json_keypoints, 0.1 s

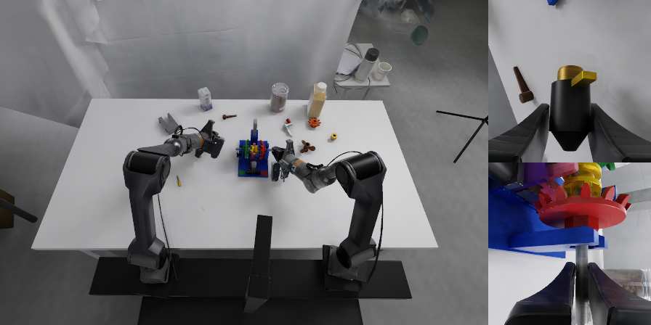R 406 -106 72, 80 48 -36, 43 -2 90, 10. L 488 140 47, 62 -41 -67, -54 40 -74, 28. Camera -173 38 927, 52 -2 -85, -1 -100 2
{"right": {"points": [310.1, -164.3, 115.3, 399.3, -106.0, 58.2, 411.9, -106.7, 84.9]}, "left": {"points": [413.1, 188.2, 127.7, 474.9, 149.1, 29.6, 500.5, 130.1, 64.9]}}

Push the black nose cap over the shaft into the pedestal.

{"right": {"points": [310.2, -164.2, 115.4, 401.4, -106.0, 62.5, 409.9, -106.4, 80.6]}, "left": {"points": [396.3, 187.0, 135.7, 457.6, 126.8, 51.3, 470.0, 121.9, 66.1]}}
